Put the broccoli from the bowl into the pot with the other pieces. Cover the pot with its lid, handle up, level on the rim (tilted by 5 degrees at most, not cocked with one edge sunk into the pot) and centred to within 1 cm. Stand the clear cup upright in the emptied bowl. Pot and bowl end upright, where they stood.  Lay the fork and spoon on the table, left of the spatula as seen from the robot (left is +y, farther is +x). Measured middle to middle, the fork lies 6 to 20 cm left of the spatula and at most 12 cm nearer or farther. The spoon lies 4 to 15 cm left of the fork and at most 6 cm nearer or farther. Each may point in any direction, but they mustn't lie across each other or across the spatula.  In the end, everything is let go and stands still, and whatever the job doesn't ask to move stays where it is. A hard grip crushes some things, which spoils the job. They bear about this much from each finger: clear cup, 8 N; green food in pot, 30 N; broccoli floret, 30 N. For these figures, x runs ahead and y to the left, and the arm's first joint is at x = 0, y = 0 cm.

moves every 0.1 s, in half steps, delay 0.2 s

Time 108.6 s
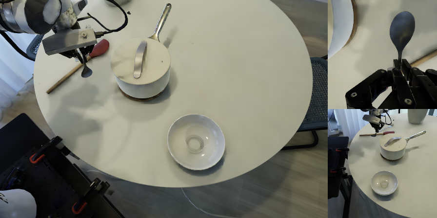C562 R429645375500600502404501471007e411505285

R478502573496516501493
R475504576493516501493
R474504580494518500493
R469504590494520500493
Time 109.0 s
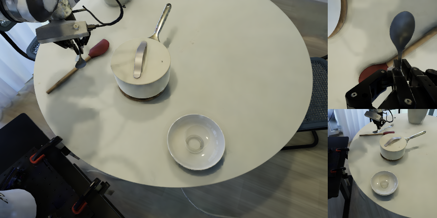C562 R424646385500600503402500480007e412508291

R475502576494516500493
R474504577494516500493
R475506581494518500493
R471506591494520500493
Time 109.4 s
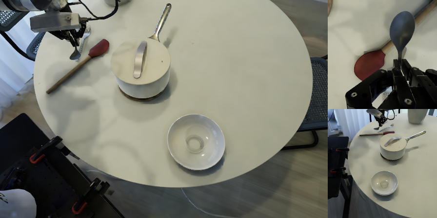C562 R418646396500600502401500489007e413513298

R477504574494516500493
R474510577496516498493
R475514581496516498493
R471516588496516498493
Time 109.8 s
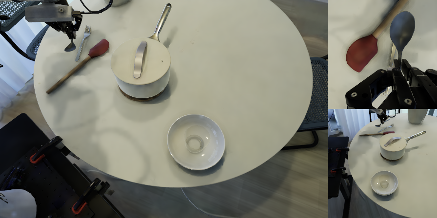C562 R413647406499600502400499498007e412518305

R480514572494512500493
R478522573494512500493
R480530574496512498493
R483530572496510498493
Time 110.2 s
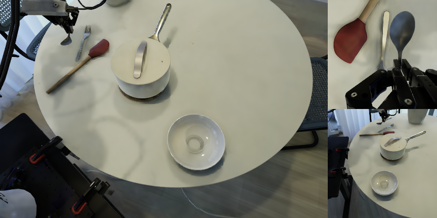C562 R408649416499600502400499506007e410525312

R484540565496508498493
R489542555496506498493
R493540545
R499530534
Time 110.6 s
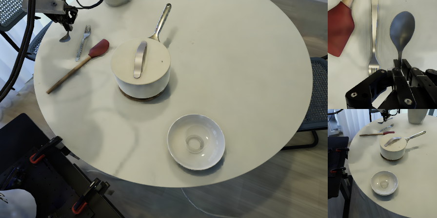C562 R404655424499600502401499510007e409532318

R502524526
R505518520
R507514516
R507514513
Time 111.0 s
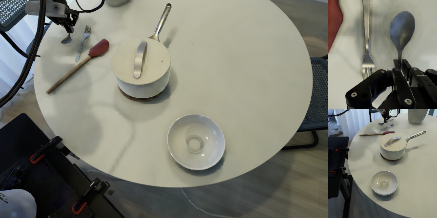C562 R402661428499600502401499511007e408538322

R507512513
R507512510
R507512510
R507508510
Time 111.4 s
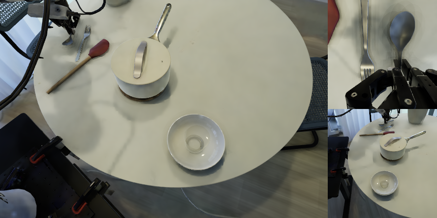C562 R402664429499600501401499512007e408541323

R507504510
R507502507
R507502507
R507502507
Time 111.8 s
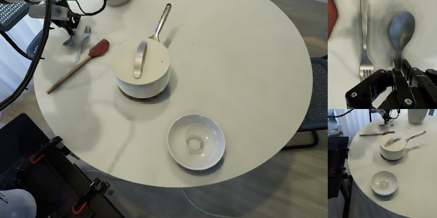C562 R402665429499600501401499512007e408542324

R507502507
R506502506
R504502504
R503502500
hold
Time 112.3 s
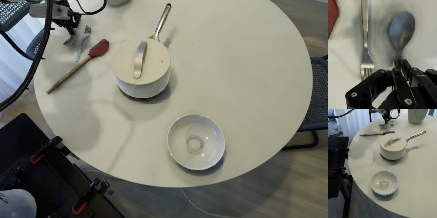C562 R403665430500600501401500512007e408543324

R500502497
R500502497
R500502497
R500502497500500500529
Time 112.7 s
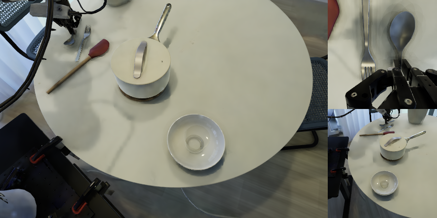C562 R403665430500600500401500512007e408543325

R500502497500500500529
R500502497500500500528
R500498500501500501519
R497494503501500501510
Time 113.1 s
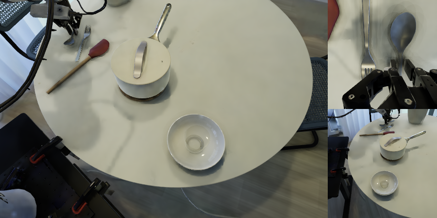C562 R403666430500600500401500512022e408544325

R497492503
R497492503
R497492503
R497492503
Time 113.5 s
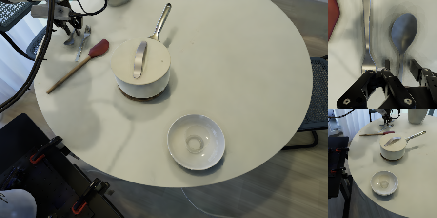C562 R403666430500600499401500512037e408544325

R496494501
R497494500
R497496500
R499496499
R499484499
R500472497
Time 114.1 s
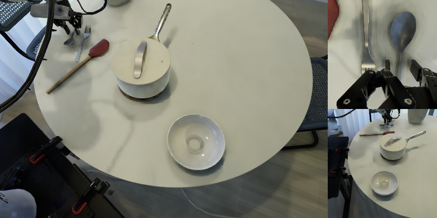C562 R403665430500600500401500512037e408544325

R499442496
R499418493
R500390486
R500374480
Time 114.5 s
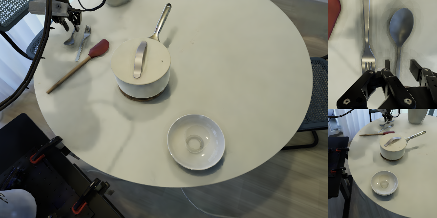C562 R403661432501600502401500512037e407542324

R502380476
R501394475
R501428475494498503500
R501454475494498503500
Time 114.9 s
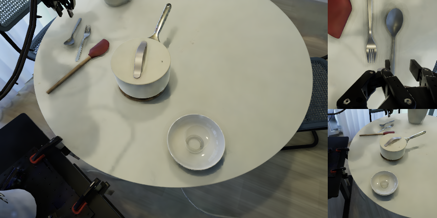C562 R403643433501600503401501513037e407534320

R502482476494496503500
R502498479494496503500
R500506480494496503500
R500506480494496503500
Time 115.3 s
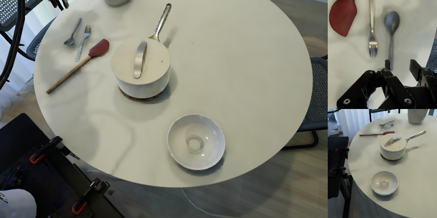C562 R403634432501600503401501514037e406530317

R502504482494496503500
R502502484496496504500
R502502487
R502500490
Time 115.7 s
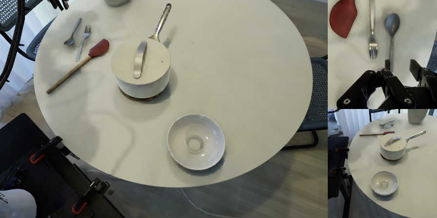C562 R403635431501600501401501513037e406530317

R502498493
R499498496
hold
hold
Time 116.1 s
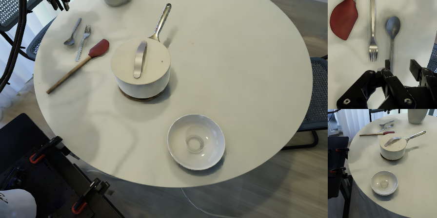C562 R403635430499600500401499512037e407529317

hold
hold
hold
hold
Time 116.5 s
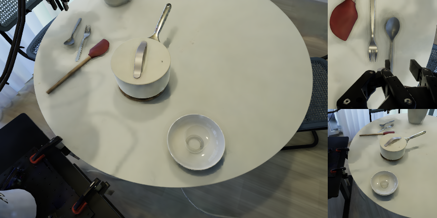C562 R403635430499600500401499512037e407529316

hold
hold
hold
hold
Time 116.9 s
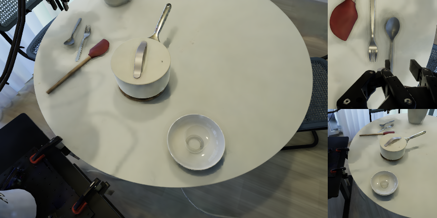C562 R403635430499600500401499512037e407529316

hold
hold
hold
hold
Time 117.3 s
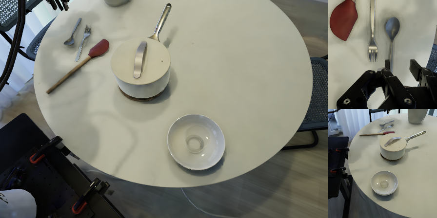C562 R403635430499600500401499512037e407529316

hold
hold
hold
hold
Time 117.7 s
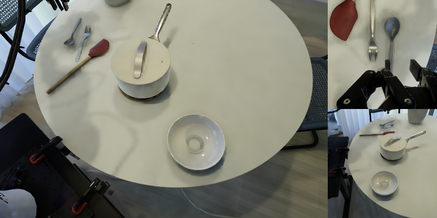C562 R403635430499600500401499512037e407529316

done
